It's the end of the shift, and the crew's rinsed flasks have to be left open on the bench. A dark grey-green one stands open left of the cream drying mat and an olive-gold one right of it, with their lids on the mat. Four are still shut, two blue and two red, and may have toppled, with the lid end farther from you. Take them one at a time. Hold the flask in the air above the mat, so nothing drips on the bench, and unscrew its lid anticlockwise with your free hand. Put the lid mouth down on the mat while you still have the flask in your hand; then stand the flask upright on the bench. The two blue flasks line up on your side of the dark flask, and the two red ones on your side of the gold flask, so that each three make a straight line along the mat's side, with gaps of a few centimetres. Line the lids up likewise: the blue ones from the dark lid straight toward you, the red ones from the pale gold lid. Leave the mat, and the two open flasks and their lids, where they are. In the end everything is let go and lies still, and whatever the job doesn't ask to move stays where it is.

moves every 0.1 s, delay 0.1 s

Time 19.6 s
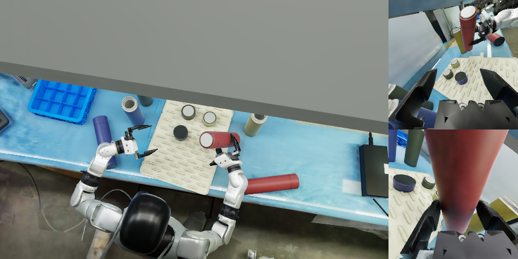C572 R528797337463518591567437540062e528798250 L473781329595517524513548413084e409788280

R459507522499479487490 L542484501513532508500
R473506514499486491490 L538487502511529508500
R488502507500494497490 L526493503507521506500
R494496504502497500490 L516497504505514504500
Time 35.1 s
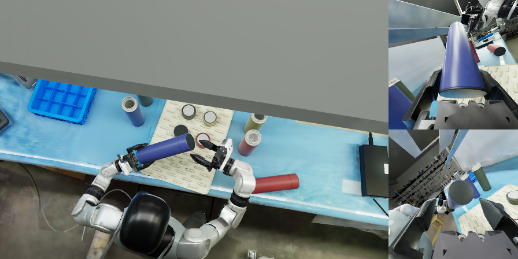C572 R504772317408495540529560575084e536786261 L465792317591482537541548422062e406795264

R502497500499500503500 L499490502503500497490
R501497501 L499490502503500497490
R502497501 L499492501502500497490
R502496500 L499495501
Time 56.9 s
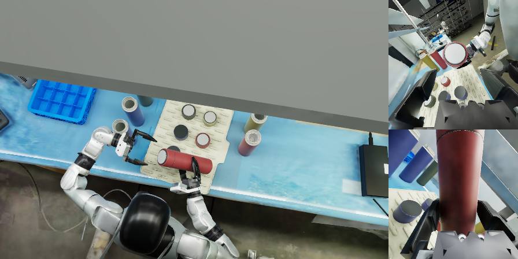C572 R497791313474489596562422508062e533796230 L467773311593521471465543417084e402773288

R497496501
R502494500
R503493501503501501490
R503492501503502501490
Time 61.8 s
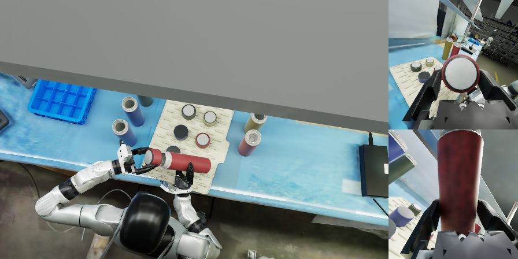C572 R497789311505451587555429456062e519804235 L471765310593517531535469411062e390759267

R505498498501498501490 L498506498501501499490
R510495496501497503490 L496512496501503499490
R523486493503493509490 L499523497502505499490
R535479493504491514490 L503531500503507501490
R543469501506486521490 L510536506503507503490
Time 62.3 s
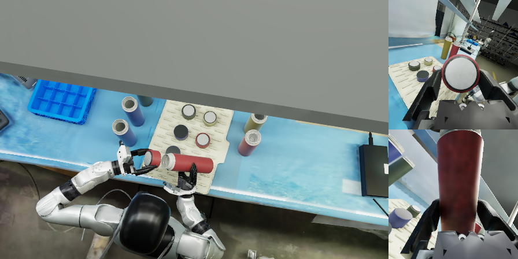C572 R503786310502449586562433459062e524802234 L471770309595515527531469410062e391762269

R548462509507483527490 L514540509502507505490
R547459518508481530490 L522547513501507510490
R545461521508481531490 L527555515500508513490
R538469521507484529490 L536564516500510522490
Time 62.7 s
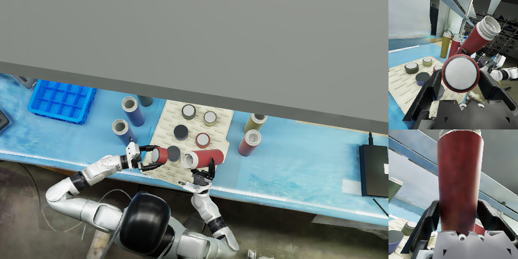C572 R516774315500442581587459471062e533796237 L479781315596517520524476406062e397769279

R533475519506486526490 L540568518502511527490
R525483513504491519490 L542567514504513533490
R519487508503494513490 L541565511505513537490
R513492503502498507490 L536558504507513539490
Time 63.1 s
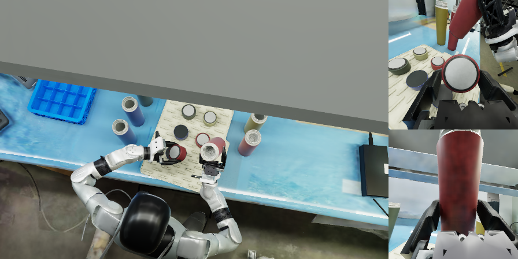C572 R523769320503439579597483483062e535794243 L496800320589546506514486402062e414777295

R509493502502500503490 L531552500508513539490
R507495500 L522545496508512536490
R506494500 L517539494508511533490
R506495500 L508534497506507524490
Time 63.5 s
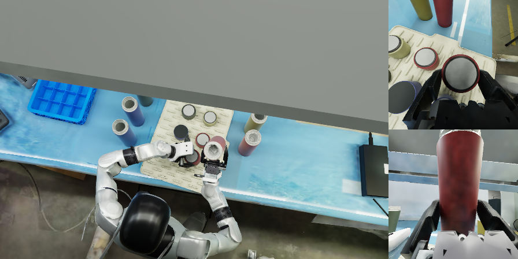C572 R523768321504439579598485484062e535794244 L508816316564577497501496400062e433776304

R506495500 L503531500505504515490
R505496500 L499522505505501507490
R503497500 L501514504504502502490
R507502496498502501490 L502505504503502500490
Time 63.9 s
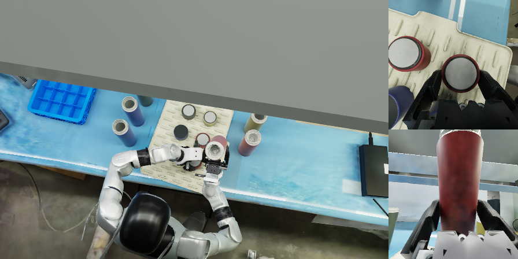C572 R525767321505438578598486483062e536794243 L508826316553585497498497400062e441776304

R512507493495504502490 L503500503503502500490
R527520484488510506490 L502500503504501501490
R538529478483515509490 L501500502504501501490
R548542475479520512490 L502500502504501501515
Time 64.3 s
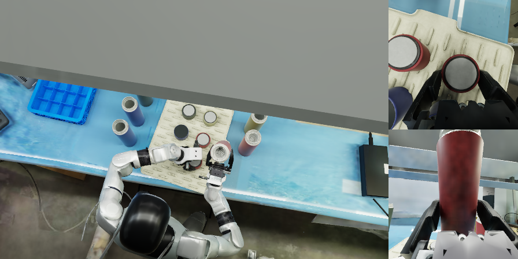C572 R533774316517449585596488474062e537793237 L509826316554584496497497400062e441776304

R550548476479522514490 L502500502504501501515
R548554486484520512490 L500494502503501501514
R544556496489517510490 L499485503
R530551501495510505490 L497473502
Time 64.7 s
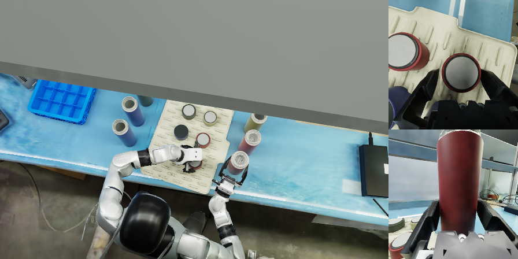C572 R549792310544471585588496454062e535793230 L507826316552586498498499400076e441775304

R517544501498505502490 L497464502
R507531499 L487456499501501499509
R501523499 L478452496501500499509
R499512499 L468455493501500499505
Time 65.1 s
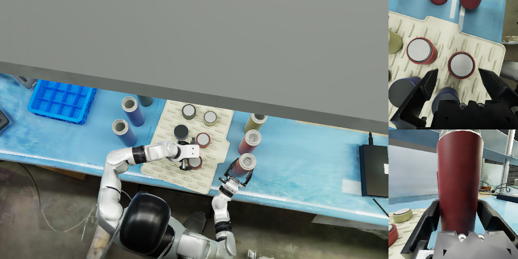C572 R554804310549474583586498449062e531798233 L502814318551586500499500400084e435770306

R497506500 L465460489
R497501500 L473471491
R497501500 L482480491
R496501500 L494489494
